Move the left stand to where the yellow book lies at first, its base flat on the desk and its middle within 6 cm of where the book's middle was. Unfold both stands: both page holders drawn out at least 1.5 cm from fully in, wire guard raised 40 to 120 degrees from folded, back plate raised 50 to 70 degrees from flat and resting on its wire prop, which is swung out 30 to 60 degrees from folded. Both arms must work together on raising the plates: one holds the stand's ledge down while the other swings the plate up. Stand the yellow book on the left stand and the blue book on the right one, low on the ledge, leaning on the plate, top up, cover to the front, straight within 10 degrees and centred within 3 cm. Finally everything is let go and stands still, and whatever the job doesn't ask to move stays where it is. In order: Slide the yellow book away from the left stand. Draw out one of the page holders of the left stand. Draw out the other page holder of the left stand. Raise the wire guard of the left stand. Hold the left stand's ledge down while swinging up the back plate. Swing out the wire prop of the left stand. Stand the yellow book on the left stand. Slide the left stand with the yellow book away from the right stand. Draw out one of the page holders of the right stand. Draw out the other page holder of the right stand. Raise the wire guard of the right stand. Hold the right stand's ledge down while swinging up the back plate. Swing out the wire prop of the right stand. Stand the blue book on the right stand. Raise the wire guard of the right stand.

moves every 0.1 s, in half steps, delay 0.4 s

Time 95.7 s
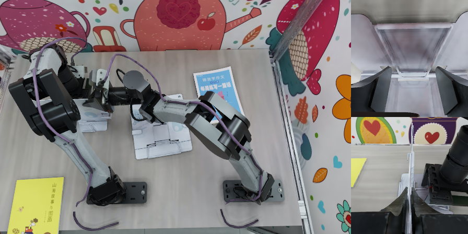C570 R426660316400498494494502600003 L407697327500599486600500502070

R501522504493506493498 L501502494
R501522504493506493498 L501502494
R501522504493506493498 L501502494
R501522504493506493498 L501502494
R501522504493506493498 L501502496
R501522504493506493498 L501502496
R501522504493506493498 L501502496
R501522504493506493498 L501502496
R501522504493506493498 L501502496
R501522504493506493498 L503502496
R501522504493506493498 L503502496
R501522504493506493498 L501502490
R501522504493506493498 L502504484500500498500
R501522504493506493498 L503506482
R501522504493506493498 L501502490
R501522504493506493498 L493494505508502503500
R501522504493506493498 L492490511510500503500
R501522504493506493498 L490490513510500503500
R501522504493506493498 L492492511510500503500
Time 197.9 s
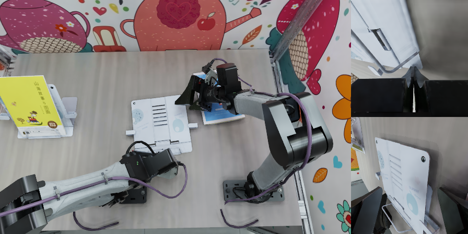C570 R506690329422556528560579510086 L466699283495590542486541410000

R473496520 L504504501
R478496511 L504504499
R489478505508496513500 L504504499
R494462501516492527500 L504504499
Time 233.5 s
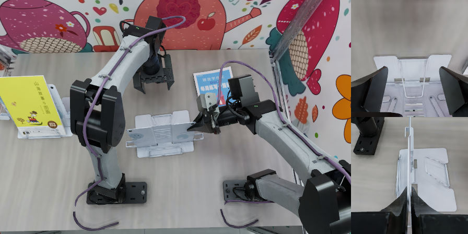C570 R508665297405529487488506599003 L482678339504599512599495514082

L492496531512496500500
L492496525510496499500
L495496518508498499500
L501496510
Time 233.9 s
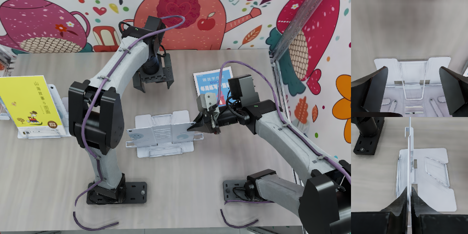C570 R508665297405529487488506599003 L482678340504599514599494514082

L501498504
hold
hold
hold
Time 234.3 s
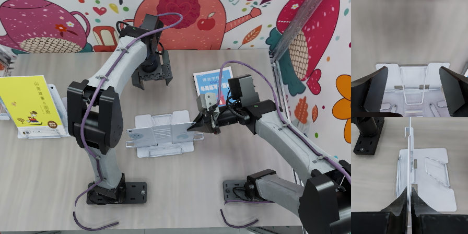C570 R508665297405529487488506599003 L481678344503598518599494515082

hold
hold
hold
R498500514490498499498
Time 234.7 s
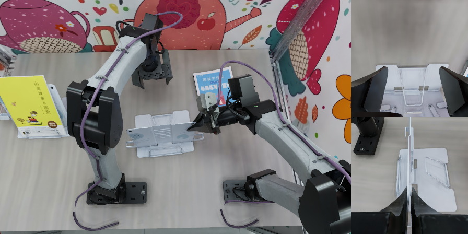C570 R508665297405529487488506599003 L481677344504598519599493515082

R494502525478498497498
R491502535470496496498
R491502533468496497498
R494506527472496498498
R495506522476496499498
R495506518482496499498
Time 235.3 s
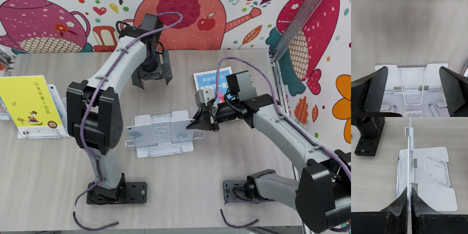C570 R507665301406529483488517598003 L481678344504598519599493515082

R497504510490496499498
R497504508492496499498
R497504508490496499498
R496506512488496498498
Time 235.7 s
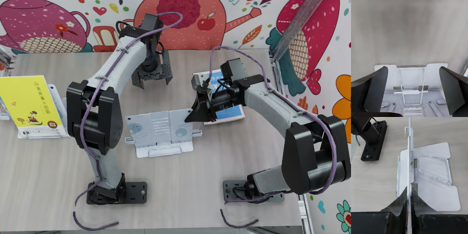C570 R507667306406528478488533594003 L481678344504598519599493515082

R494506511486496500498
R495504507490496501498
R497502504
hold
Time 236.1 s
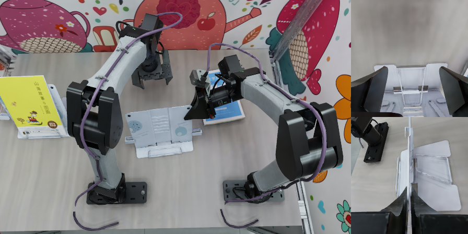C570 R506667308407527476488539591003 L481678344504598519599493515082

hold
hold
hold
hold
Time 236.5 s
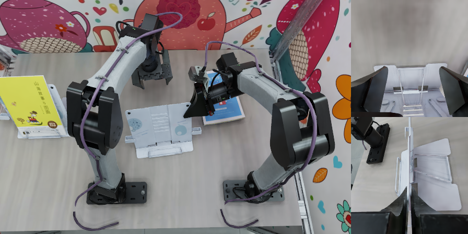C570 R506668310407526474488543589003 L481678344504598519599493515082

hold
hold
hold
hold
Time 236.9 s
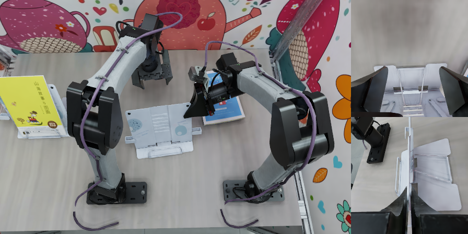C570 R506668310407526474487543589003 L481678344504598519599493515082

R498500500502500500540
R498500500500500500540
R496496499500500502536
R494488499499502506509
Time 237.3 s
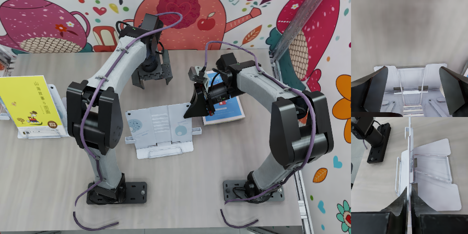C570 R506668309407526473487543589003 L481678344504598519599493515082

R494486499499502506505
R494486499
R493484503501502506500
R495482503501500506500
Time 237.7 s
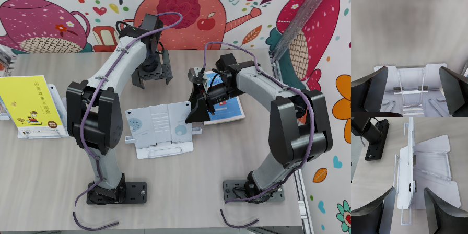C570 R506670309408529473487543589050 L481678344504598519599493515082

R496482501501500506500
R496484501
R498486502
R500488502
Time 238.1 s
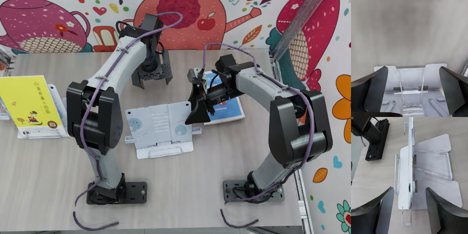C570 R506670309408528473487544589050 L481678344504598519599493515082

R500492502
R500494502
R500494502
R500496502
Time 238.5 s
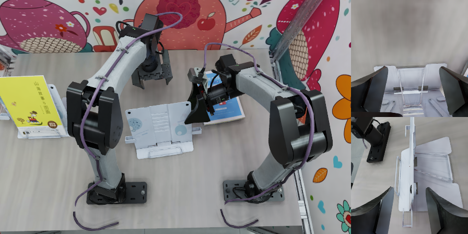C570 R506669309407526473487544589050 L481678344504598519599493515082

hold
hold
hold
hold
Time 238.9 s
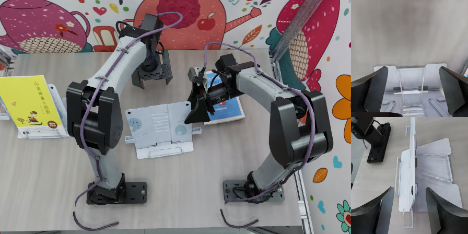C570 R506669309407526473486543589050 L481678344504598519599493515082

hold
R529494508 L525508497498504484460
R556486516 L547514495499508465460
R581494530491508491500 L568520493501512452460
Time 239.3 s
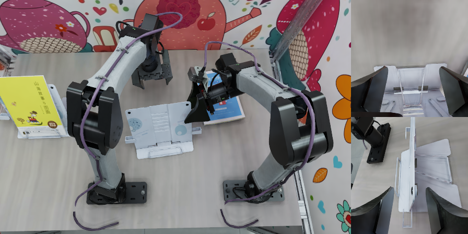C570 R506668309407526473486543589050 L481678344504598519599493515082

R595518532476514481500 L579516497504512442460
R597540530460522468500 L586510506507514436464
R596550536451526459500 L591504511509514435486
R599556544444530454500 L593502513510514433500
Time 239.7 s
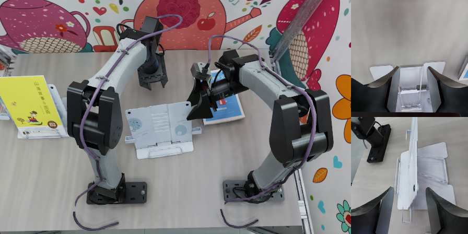C570 R511663314406525476487538591050 L484681341513598516598485514036

R602562549438534451500 L593502511510514431500
R602564549434538450500 L593500511510514431500
R603566545432540450500 L593500511510514429500
R599566542432540450500 L572494516508510447500
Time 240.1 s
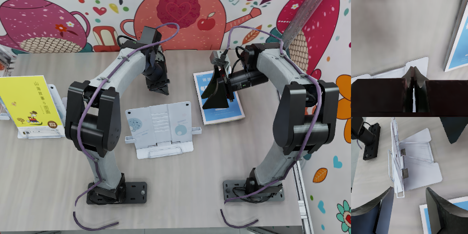C570 R524665323407535486506550586050 L495686339539591514591460509000

R595566540432540450500 L550494515505508462500
R592570537434538452500 L532496515503506476500
R588570533436538455500 L521506509498504486500
R587572530437538457500 L516512504495502489500
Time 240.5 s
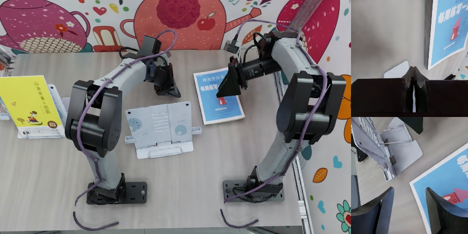C570 R538669334414550495533564570050 L506687338563576514577436503000

R587572526437538457500 L514516502495502491500
R587572526437538457500 L510514501495502493500
R587572524437538457500 L506508501
R564562505448530468500 L504502501
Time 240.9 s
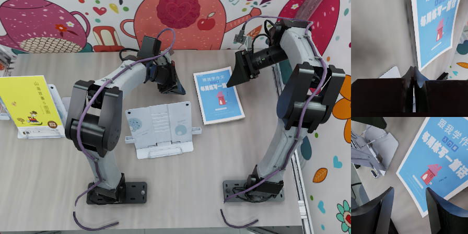C570 R550674344424565497556568548050 L508685340569571515572431500000

R543552484459520478500
R527540469465512487500
R520538475473506490500
R519538478477504491500
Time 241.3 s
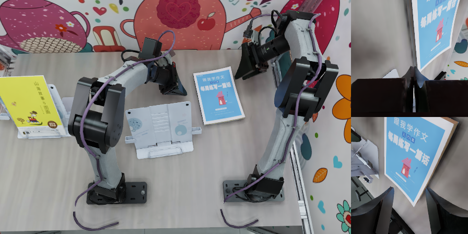C570 R560680353435576497573564525050 L509687339571569513570428502000

R521538483481504491500
R518536484483504494500
R514524490488502496500
R507512493494500497500
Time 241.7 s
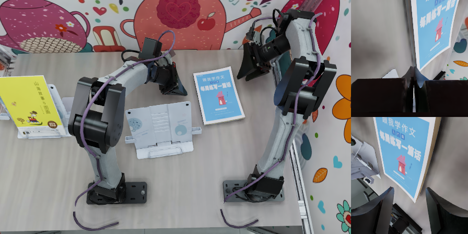C570 R561681351437577493575563518050 L510687339571569513570428502000

R501504496
hold
R496498499
R496498499
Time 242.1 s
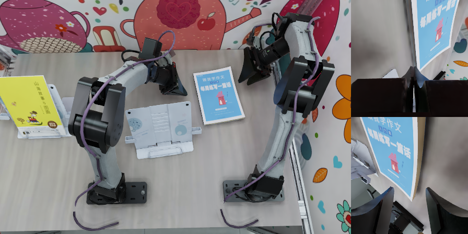C570 R564685350439579488578562512050 L510687339571569513570428502000

R496498499
R496498499
R498498500
R498498500
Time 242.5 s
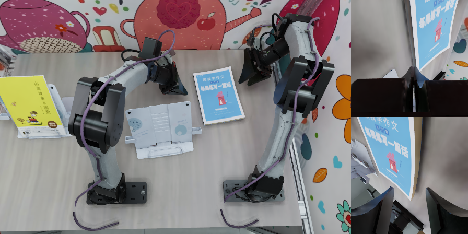C570 R564685349440579488578562512050 L510686340571569513570428501000

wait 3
R500496502
R500496502
R498510500502502500460 L512516502
R496522499502502500460 L523530505
R495532503504502501466 L535542509
R498530516510504499489 L543542512504502501500
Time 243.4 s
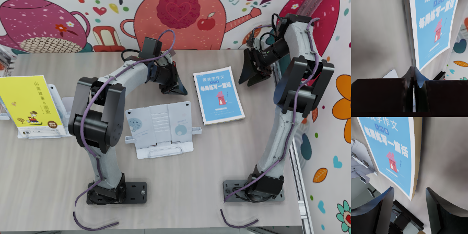C570 R564686349440579488578562512050 L510686340571569513570428501000

R499520520512504498500 L535526513506502499500
R499518520512504500500 L522518517508500499500
R499514522512502500500 L514514518510498499500
R497516522512502500500 L514516518508498499500
